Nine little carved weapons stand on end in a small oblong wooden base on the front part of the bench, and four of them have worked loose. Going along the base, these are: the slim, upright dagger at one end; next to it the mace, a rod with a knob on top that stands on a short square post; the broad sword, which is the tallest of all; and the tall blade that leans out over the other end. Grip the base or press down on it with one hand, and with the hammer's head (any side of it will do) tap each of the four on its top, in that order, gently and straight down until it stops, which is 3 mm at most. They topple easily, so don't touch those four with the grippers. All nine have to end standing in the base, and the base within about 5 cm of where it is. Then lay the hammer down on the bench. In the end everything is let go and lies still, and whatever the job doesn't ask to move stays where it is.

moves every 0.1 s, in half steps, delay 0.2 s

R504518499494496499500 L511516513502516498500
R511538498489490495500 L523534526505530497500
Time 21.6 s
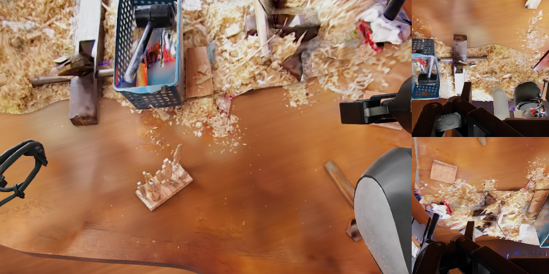C565 R561645333494588547401501486089e565602182 L412642316492587549401499485089e449600169

R517560498485486495500 L536554541509542496500
R523574499483482494500 L546568551510546492500
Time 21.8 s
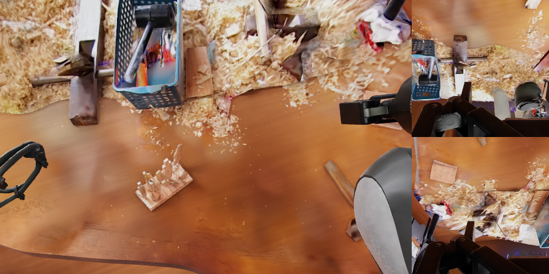C565 R561646332494588547401501486089e565601183 L413643316493587549401499487089e448600169

R521564498485484493500 L545560545508540492500
R520566500487484493500 L548564543508538492500
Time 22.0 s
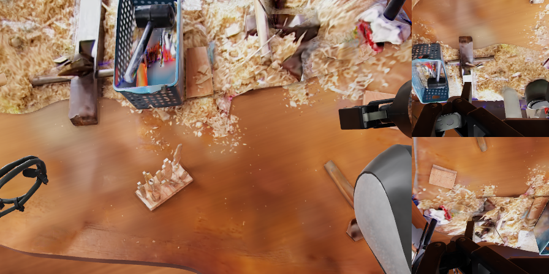C565 R562650332494590543401501483089e565600184 L414646318497586551400499497089e445599169

R520566504489484493500 L546566541508538492500
R519564506491486494500 L545564539510536494500
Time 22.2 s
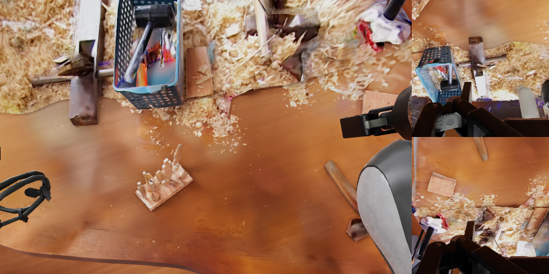C565 R563656331493592539402502480089e566598186 L418652321504585552400501506089e439597170

R521570509491484494500 L546572535510536492500
R521574509491484494500 L548576533510536492500
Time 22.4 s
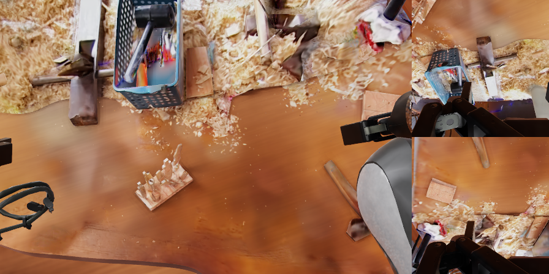C565 R564661331493593535403502477089e566596188 L421657324509584553401502515089e435596172

R519572508491484494500 L547576529508536493500
R519574508491484494500 L548580525508536493500
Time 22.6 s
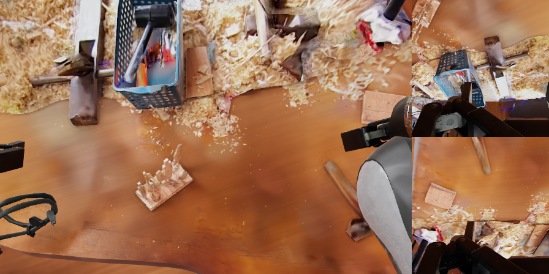C565 R566666330493595532403502474089e566594190 L424662326515583553403502524089e430594175

R519576508491484494500 L548582523508536493500
R519574508491484494500 L545580520508536493500
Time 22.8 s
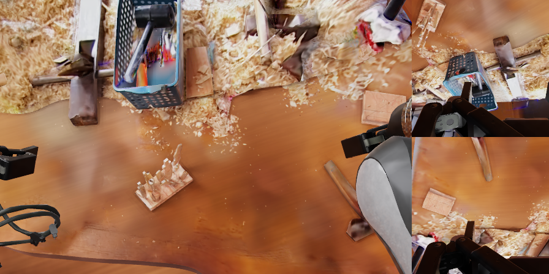C565 R567671330493596529404502471089e567592193 L427668327521582553405503532089e425592178

R519576508491484494500 L544582514508536493500
R518578510491484494500 L545584510510536494500
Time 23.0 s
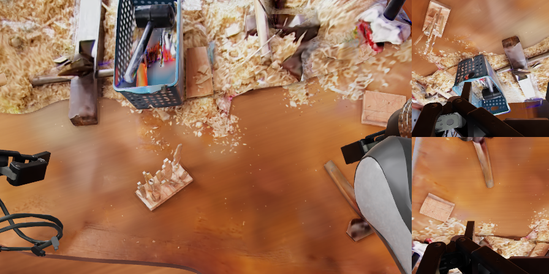C565 R568677330494596526405502468089e567589196 L430674328527581552409504541089e419591182

R518576510491484494500 L543582508509534496500
R518578510491484494500 L544584504509534496500
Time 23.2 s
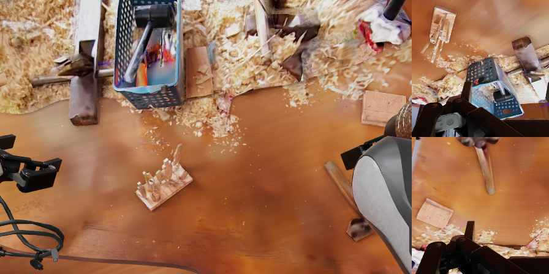C565 R570682330494597522406502466089e567586200 L433680329532580551413504549089e413589187

R518580510491484494500 L543584499509534496500
R516578510491484494500 L541582499507534495500
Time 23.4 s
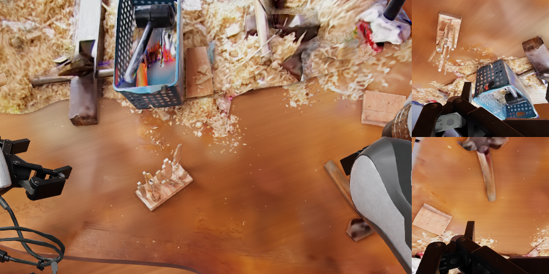C565 R571688330494598519407502463089e568584205 L437687329538579549417504556089e408589192

R517580508491484494500 L543584493507534495500
R517582508489484493500 L543584491509534496500
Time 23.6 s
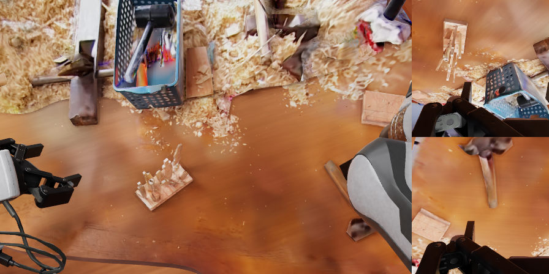C565 R572693329495599516408502460089e568581210 L440693328543577547423504563089e402589198

R516580510491484494500 L539580490509534496500
R516582510489484493500 L542582487509534496500
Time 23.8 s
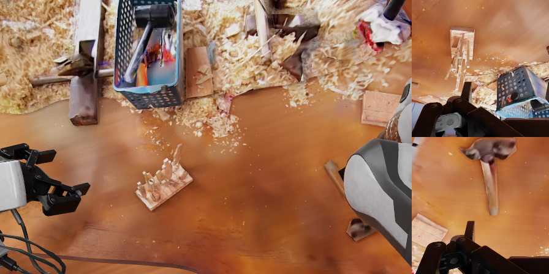C565 R573699329495599513410501457089e568578217 L443699327548576544429504570089e396590204

R516580512489484493500 L540580484509534496500
R516576512491484494500 L538572486509532496500
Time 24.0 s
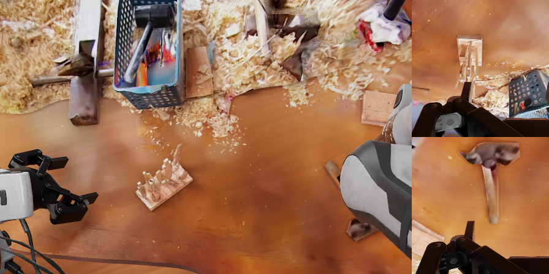C565 R573705329496599510411501455089e568576223 L446705326552575541435504576089e391592210

R515554516493488494500 L528548496509524498500
R515546518495490495500 L527536498509520496500
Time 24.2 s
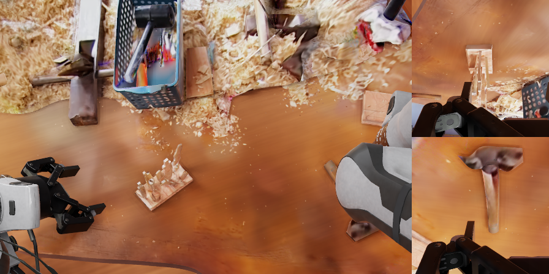C565 R574711328496600507412500452089e568575230 L449712323556574537442504581089e386594216

R512538519497490495500 L525530499509518496500
R510534519497490497500 L523528499509518496500
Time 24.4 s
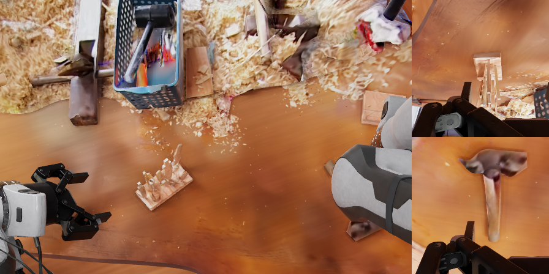C565 R574715328497600504413500450089e568574237 L451717322558574534447503585089e383596220

R508530518498492498500 L522524501507516495500
R506526518498494498500 L520518504507514495500
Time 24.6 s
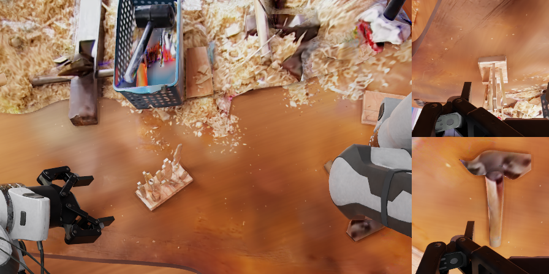C565 R575718328498600503414500448089e567574241 L453719320560573532450503587089e382598223

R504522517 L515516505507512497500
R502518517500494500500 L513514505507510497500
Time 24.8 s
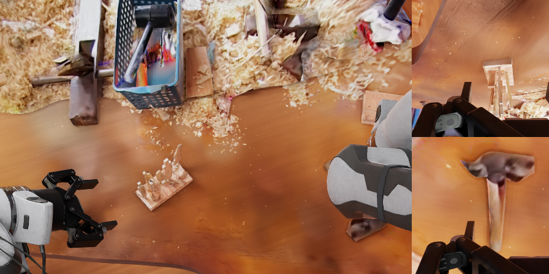C565 R575720328499600501415500447089e567574245 L454721319562573530454502589089e380599225

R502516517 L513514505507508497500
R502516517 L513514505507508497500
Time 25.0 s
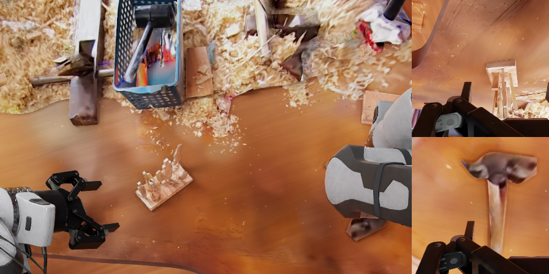C565 R575722328500600500415500447089e567574248 L455723319563572529456502590089e379600226

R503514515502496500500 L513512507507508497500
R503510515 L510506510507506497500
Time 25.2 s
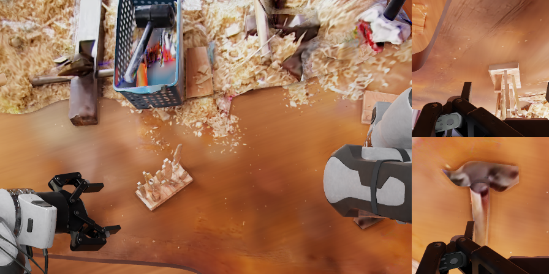C565 R575723328500600500416500446089e566574250 L456724318563572528458502591089e378601227

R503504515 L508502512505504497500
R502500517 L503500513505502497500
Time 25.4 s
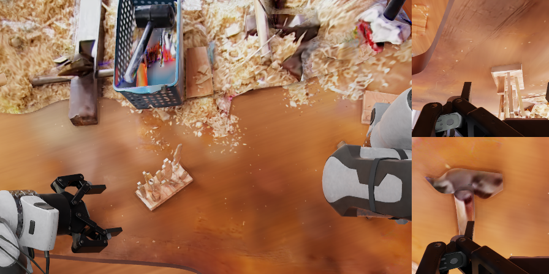C565 R576725328500600499416500445089e566574251 L457725318564572527459502591089e378602228

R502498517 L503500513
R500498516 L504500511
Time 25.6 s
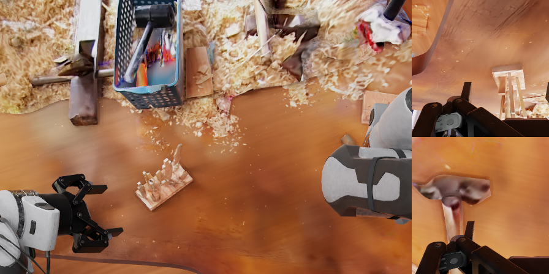C565 R576725328500600499416500445089e566574252 L457725318564572527460501592089e378602229

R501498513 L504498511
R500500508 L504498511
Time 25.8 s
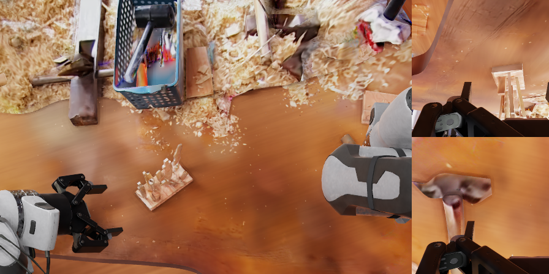C565 R576725329500600499417500445089e566574253 L457725318564572527460501592089e377602229

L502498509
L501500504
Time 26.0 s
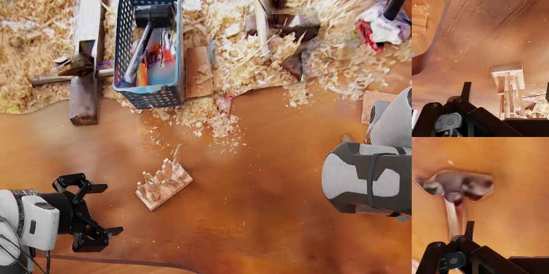C565 R576725330500600500417500445089e566574253 L457725318564572527460501592089e377603229

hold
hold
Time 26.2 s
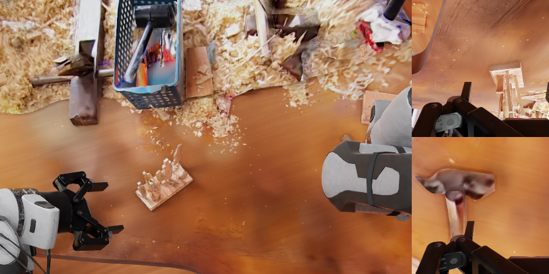C565 R576725330500600500417500444089e566574253 L458725319565571528460500592089e376604229

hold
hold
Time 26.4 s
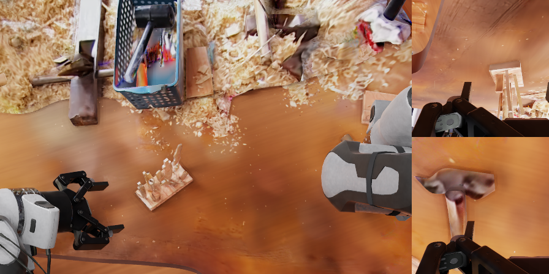C565 R576725330500600500417500444089e566574253 L458725319565570528460500592089e376604229

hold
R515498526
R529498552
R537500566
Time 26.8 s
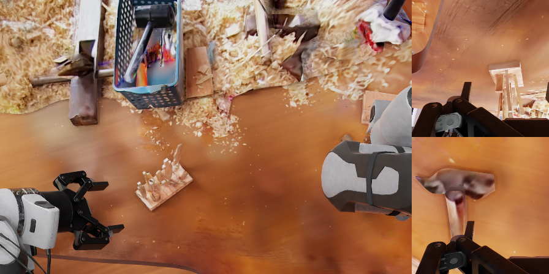C565 R576725330500600501417500444089e566574254 L458725319565570528460500592089e376604229

R543510575
R546518578495498497500
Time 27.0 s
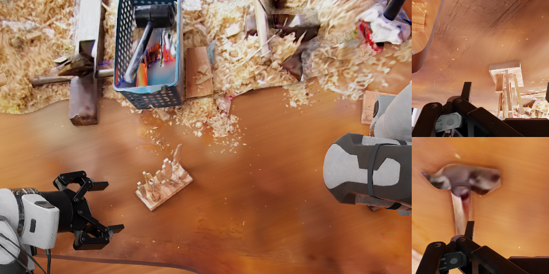C565 R578724334499600502417500445089e566574255 L458725319565570528460500592089e376604229

R548524580493496496500
R534536557492496498491
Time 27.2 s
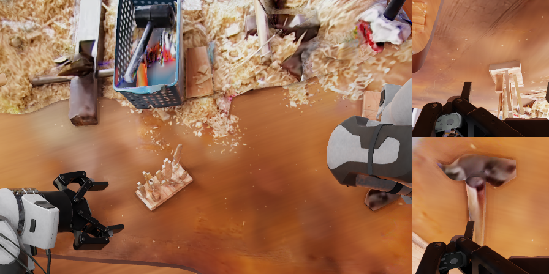C565 R581724340499600503416501445089e565575260 L458725319565570528460500592089e376604229

R519544533492498498491
R506554511492498500482
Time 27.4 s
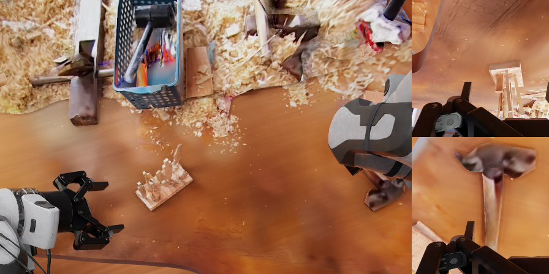C565 R584725346500600503417502445088e563576266 L458725319565570528460500592089e376604229

R497556503494498501490
R495554503496498499481
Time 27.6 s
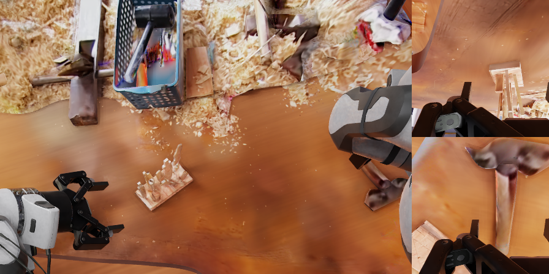C565 R586728348500600502417501444079e562578272 L458725319565570528460500592089e376604229

R500550502498500500490
R502538502500500500482
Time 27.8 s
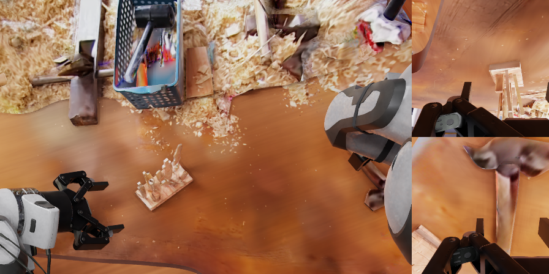C565 R586731348500600501417500444069e561579275 L458725319565570528460500592089e376604229

R502528502500500500491
R502516502500500500479
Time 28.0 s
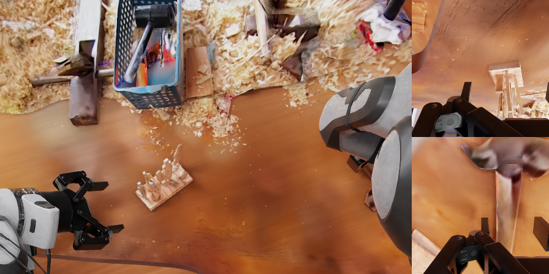C565 R586735348500600500417500444058e559581280 L458725319565570528460500592089e376604230

R499506504500500502488
R497502503500500502489
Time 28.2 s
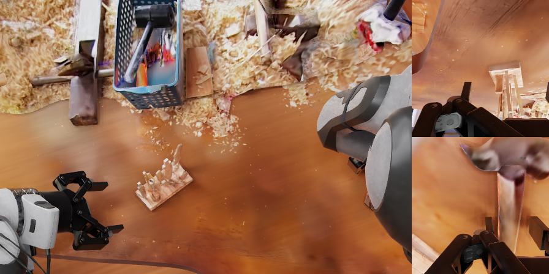C565 R586738348501600500417501444049e559583282 L457725319565571528460500592089e376604230

R497500503
hold
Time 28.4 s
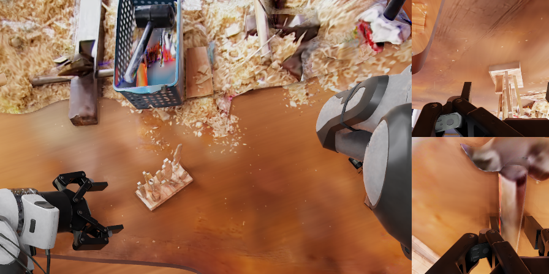C565 R586738348501600500417501444038e559583283 L457725319565571528460500592089e376604230

R496500499
hold
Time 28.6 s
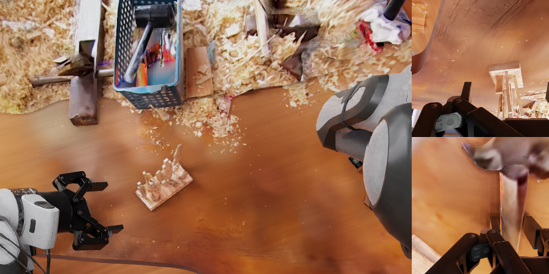C565 R586738348501600500417501444037e559583283 L457725319565571528460500592089e376604230

hold
hold
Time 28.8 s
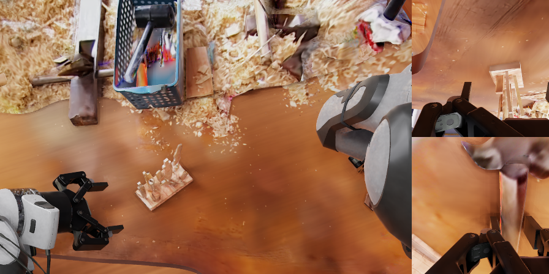C565 R586738348501600500417500444037e559583283 L457725319565571528460500592089e376604230

hold
hold
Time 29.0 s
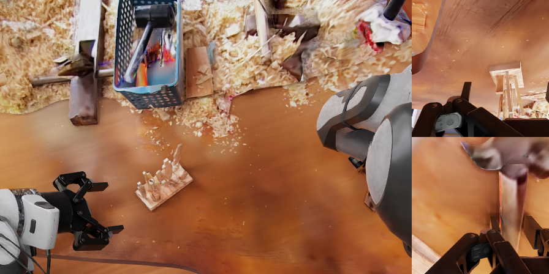C565 R586738348500600500417500444037e559583283 L457725319565571528460500592089e376604230

R498500500500500500463
R498500498500500500463
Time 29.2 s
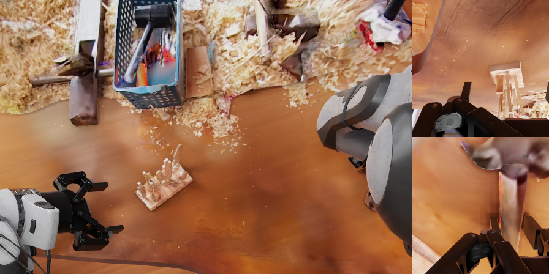C565 R586738348500600500417500444037e559583283 L457725319565571528460500592089e376604230

R498500498500500500465
R498500498500500500471
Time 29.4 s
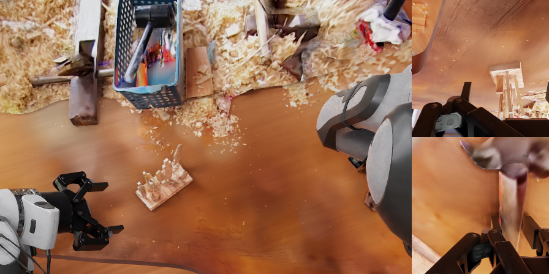C565 R586738348500600500417500444032e559583283 L457725319565571528460500592089e376604230

R498488498500500500471
R498476498500500500471
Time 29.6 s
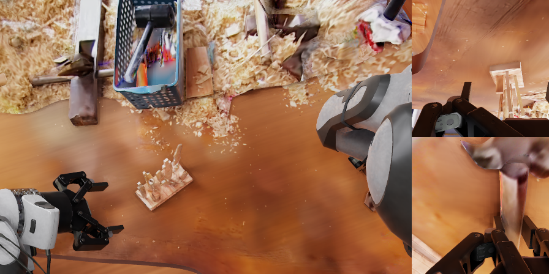C565 R586738348500600500417500444029e559583283 L458725319565571528460500592089e376604230

R497444497500504500490
R493410496500510500490
R476374497502522502490
R458350495503532503490
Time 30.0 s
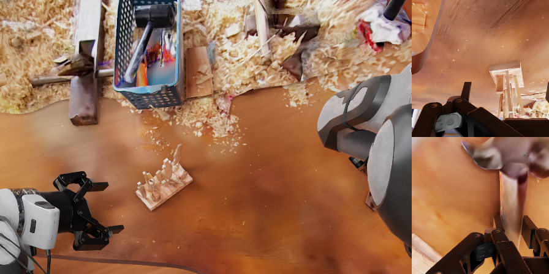C565 R586737348501600499417500444029e560582281 L458725319565571528461500592089e376604230

R459380491503526505490
R467418484503518503490
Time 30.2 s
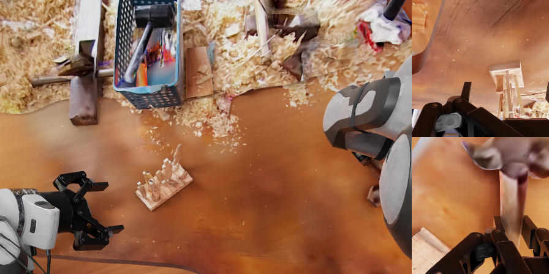C565 R586730349502600499415501447029e561580275 L458725319565571528461500592089e376604230

R480460479502510502490
R488486479500508500490
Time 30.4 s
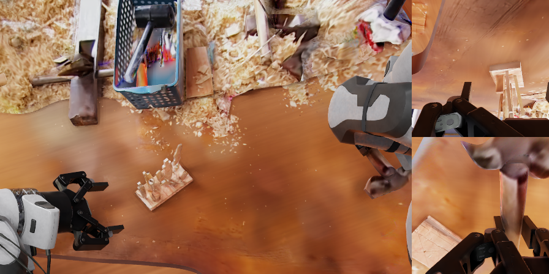C565 R583720350501600500412501452029e563577267 L458725319565571528461500592089e376604230

R493494484
R494494489
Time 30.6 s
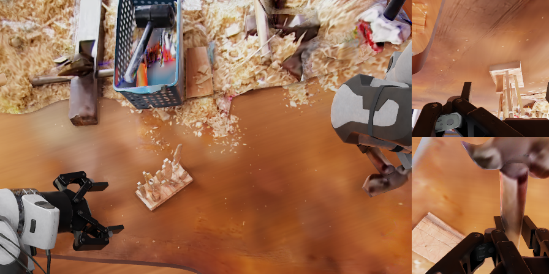C565 R582718349500600501411500454029e564576263 L457725319565571528460500592089e376604230

R493490492
R495490497
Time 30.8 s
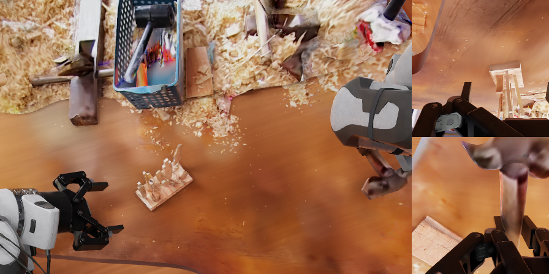C565 R582718348500600500411500455029e564575263 L457725319565571528460500592089e376604229

R497492497
R498494498
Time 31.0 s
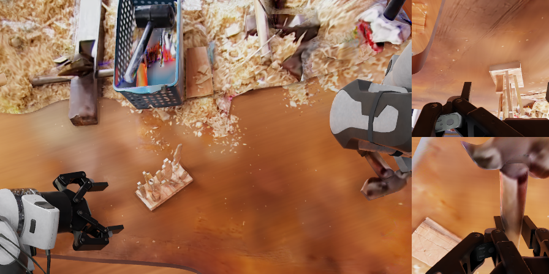C565 R582718348501600500410501456029e564575262 L457725319565571528460500592089e376604229

hold
hold
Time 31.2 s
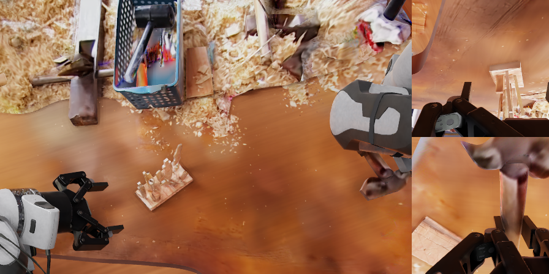C565 R581717348500600500410500456029e564575261 L457725319565571528460500592089e376604229

hold
hold
